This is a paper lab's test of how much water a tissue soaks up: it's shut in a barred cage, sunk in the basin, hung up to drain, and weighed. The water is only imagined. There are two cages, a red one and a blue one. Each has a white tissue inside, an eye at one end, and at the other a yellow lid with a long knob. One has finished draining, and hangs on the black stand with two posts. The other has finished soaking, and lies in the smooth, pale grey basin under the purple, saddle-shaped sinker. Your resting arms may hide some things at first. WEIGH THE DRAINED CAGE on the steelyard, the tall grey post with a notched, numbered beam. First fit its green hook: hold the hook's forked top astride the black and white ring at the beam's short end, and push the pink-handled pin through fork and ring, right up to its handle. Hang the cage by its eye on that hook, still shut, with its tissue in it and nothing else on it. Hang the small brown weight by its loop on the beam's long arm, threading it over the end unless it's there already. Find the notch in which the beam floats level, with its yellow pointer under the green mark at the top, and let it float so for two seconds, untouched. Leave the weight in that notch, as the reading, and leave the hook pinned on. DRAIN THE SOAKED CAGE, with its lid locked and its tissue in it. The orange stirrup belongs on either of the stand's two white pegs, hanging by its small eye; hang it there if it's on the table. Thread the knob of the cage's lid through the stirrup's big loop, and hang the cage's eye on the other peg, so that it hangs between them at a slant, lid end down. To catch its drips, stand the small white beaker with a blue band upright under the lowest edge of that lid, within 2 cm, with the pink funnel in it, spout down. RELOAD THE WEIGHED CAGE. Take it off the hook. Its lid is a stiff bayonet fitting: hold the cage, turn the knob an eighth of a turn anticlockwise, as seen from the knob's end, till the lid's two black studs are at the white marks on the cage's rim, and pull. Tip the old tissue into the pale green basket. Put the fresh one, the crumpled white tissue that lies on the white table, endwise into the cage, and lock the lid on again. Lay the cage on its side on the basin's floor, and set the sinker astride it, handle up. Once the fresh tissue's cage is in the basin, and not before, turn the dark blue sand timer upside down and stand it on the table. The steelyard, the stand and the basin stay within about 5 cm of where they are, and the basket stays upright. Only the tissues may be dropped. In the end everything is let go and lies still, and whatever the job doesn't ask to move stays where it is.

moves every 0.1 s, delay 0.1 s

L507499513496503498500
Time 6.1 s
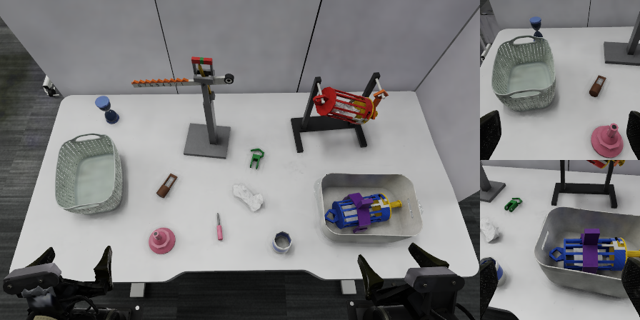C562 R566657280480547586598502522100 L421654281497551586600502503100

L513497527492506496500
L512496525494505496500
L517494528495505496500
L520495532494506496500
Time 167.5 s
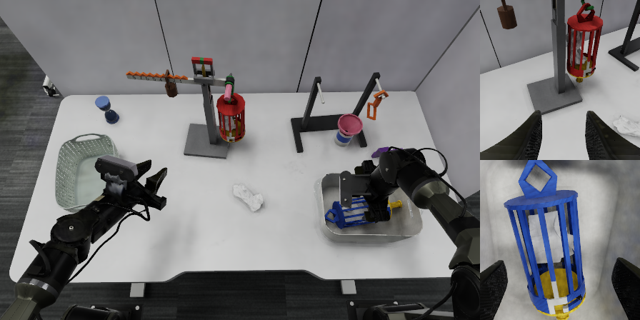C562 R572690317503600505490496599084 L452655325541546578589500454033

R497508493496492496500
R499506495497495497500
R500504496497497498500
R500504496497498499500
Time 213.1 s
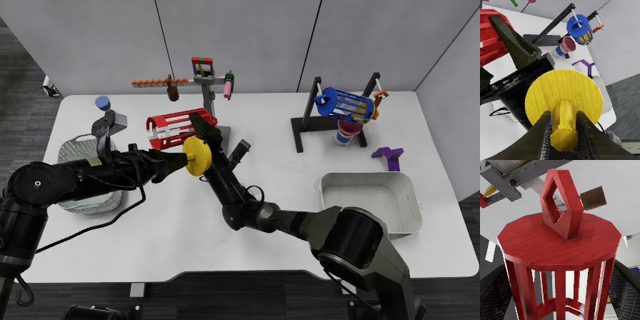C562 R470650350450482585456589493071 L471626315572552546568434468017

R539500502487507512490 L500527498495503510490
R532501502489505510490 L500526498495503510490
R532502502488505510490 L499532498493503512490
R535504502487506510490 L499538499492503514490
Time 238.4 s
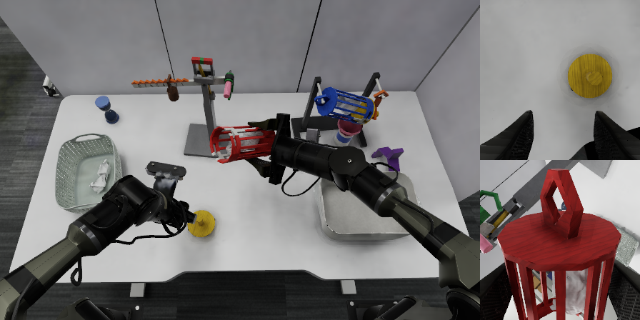C562 R502650339428546552491568428071 L460680307504598517595501467043

L523527506491505501500
L520522505492504501500
L516514503495502500500
L513511502496501500500
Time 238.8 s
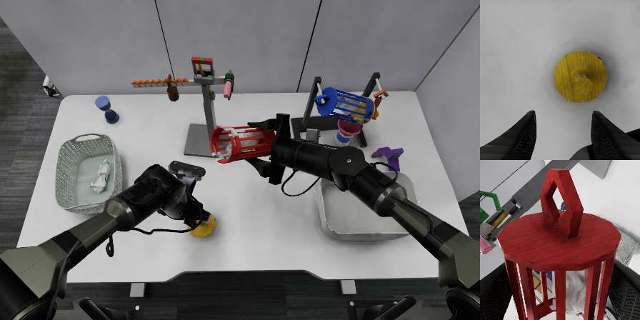C562 R502651339428546552491568427071 L464686308502600508593502463042

L512510502496501500500
L511510502496501500500
L510510500496501500500
L509509499496501500500
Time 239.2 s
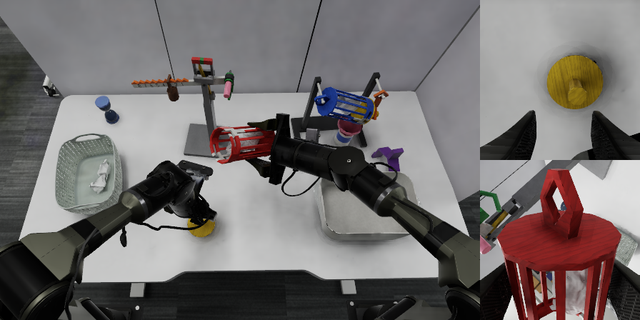C562 R502651339428546552492569428071 L467690309500600505592502462042

L509508499496501500500
L509508500496501500500
L508507500497500499500
L506504498
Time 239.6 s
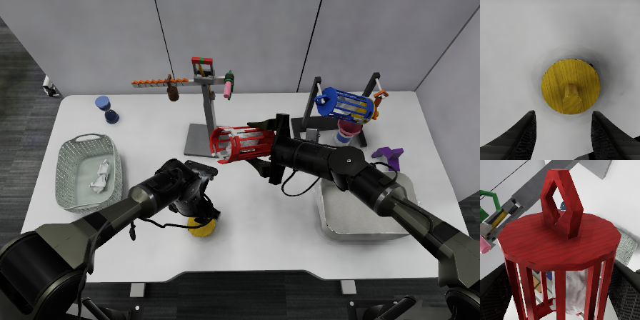C562 R502651339428546552492569428071 L468692310499600502592501460042

L505502498
L504501498
L504501498
L504501498
L504501499
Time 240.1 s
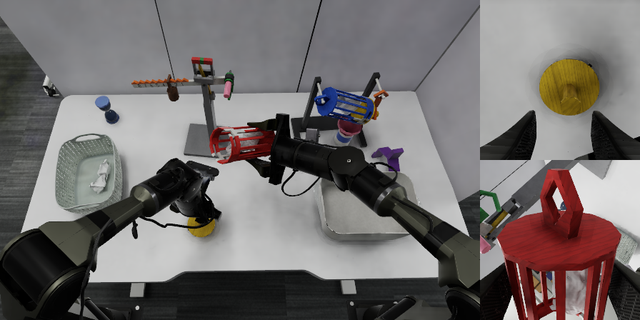C562 R502651339428546552492569428071 L469693309500600501592501460042

L504501499
L503500500
hold
hold
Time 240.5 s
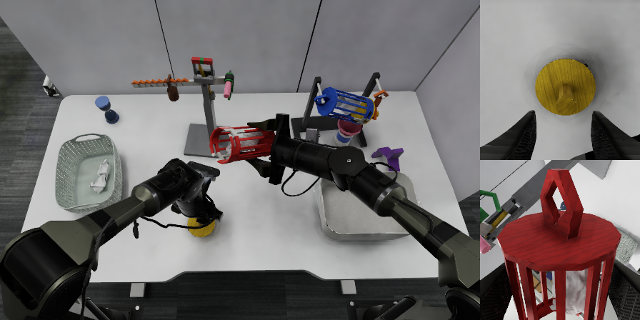C562 R502651339428546552492569428071 L470693309501600501592500461042

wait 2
L501508499
L502516499
L501515499
L499516498
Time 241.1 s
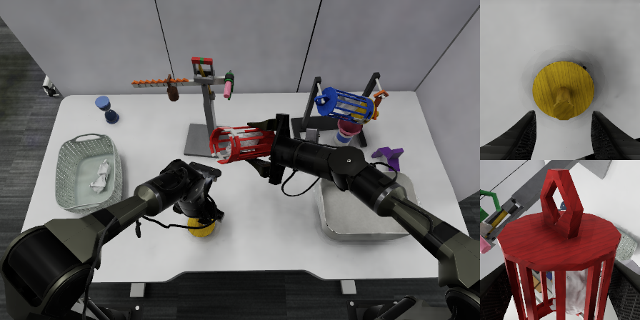C562 R501651339428546552492569428071 L470695309501600501592500460042

L498516497
L498516497
L498512498
L498511498
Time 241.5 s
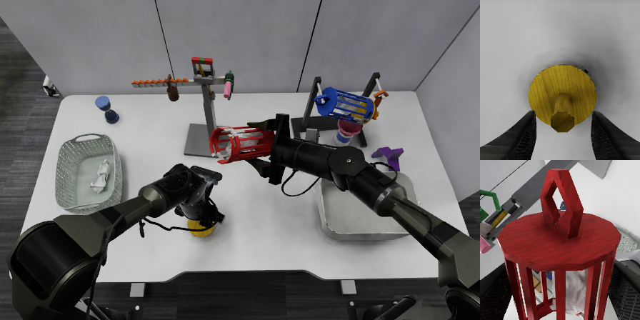C562 R501651339428546552492569428071 L470699309501600501592500460042

L498511498
L498512498
L498512498
L498510498
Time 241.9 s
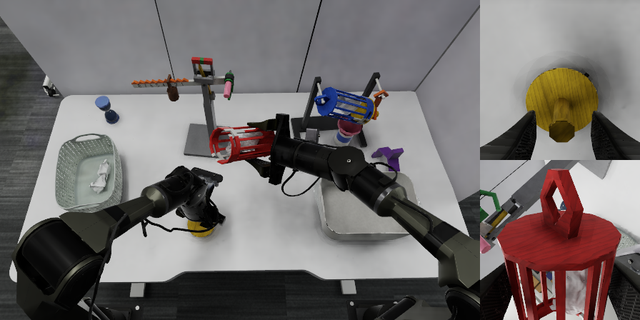C562 R501651339428546552492569428071 L471702309501600501592500460042

L497507497499500501495
L497505497499500501495
L497504497499500501495
L497503497
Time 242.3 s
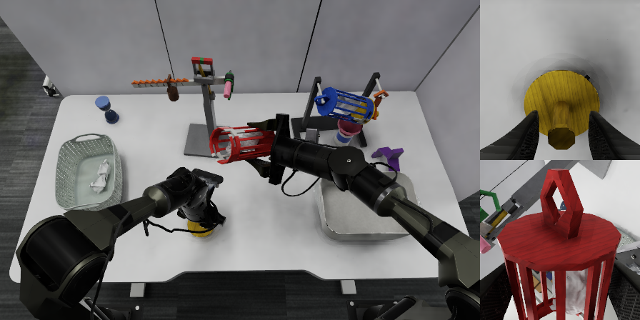C562 R501651339428546552492569428071 L471703309500600500592500460036

L497503497500500501494
L498503498500500500495
L498502499500500500466
L499501500500500500468
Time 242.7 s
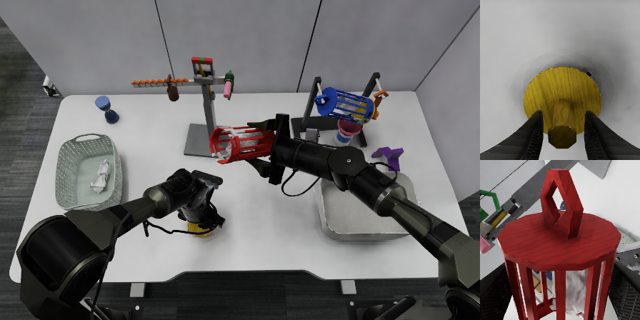C562 R501651339428546552492569428071 L470704308500600500592500460017

L500500500500500500483
L499500500500500500483
L499500501500500500483
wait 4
L499486500
L499471499500500499490
L495457499501497492490
L491448500503495485490
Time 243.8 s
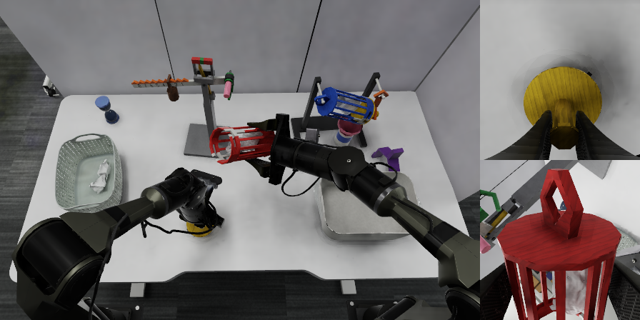C562 R501651339428546552492569428071 L469696308504600501592496462017

L488447499504494479490
L486451496503494478490
L487452494503494478490
L489451494504495478490
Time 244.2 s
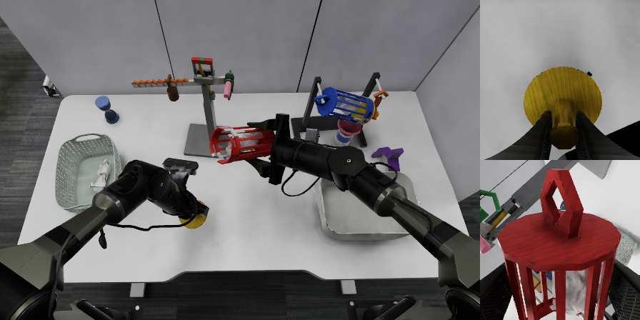C562 R501651339428546552492569428071 L464682309525597507592478469017

L494447493506495478490
L499444493507496478490
L507439493509496478490
L513435494511497479490
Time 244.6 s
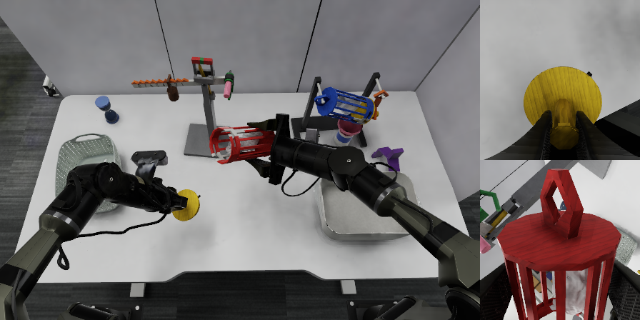C562 R501651339428546552492569428071 L462666308546587516587459474017

L518430496514497480490
L520426497516497480490
L518428505515496480490
L516430513514496479490
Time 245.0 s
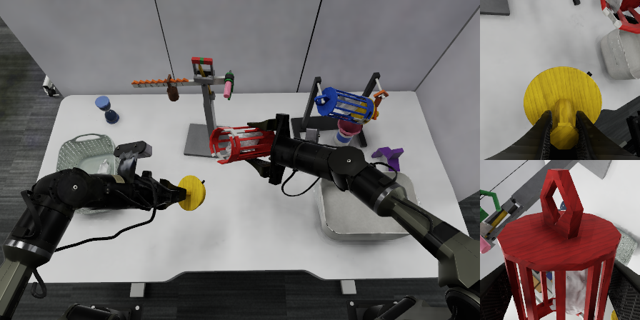C562 R501651339428546552492569428071 L468645308562572531578446470017

L513441527511496480490
L512451536510497481490
L511470530507498487490
L510485520505499493490
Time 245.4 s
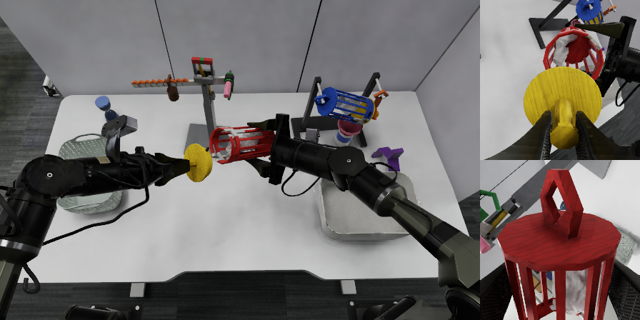C562 R501651339428546552492569428071 L471631317573555540568434469017

L509493510503500497490
L509495507503501498490
L510495506503501499490
L510495505503501499490
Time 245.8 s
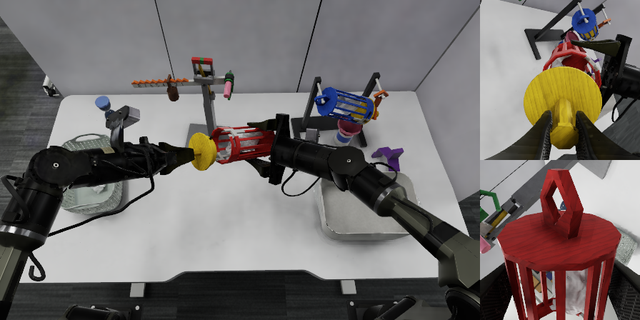C562 R501651339428546552492569428071 L474632320573554541567433468017

L508495504
L505494503
L503494502
L503493501
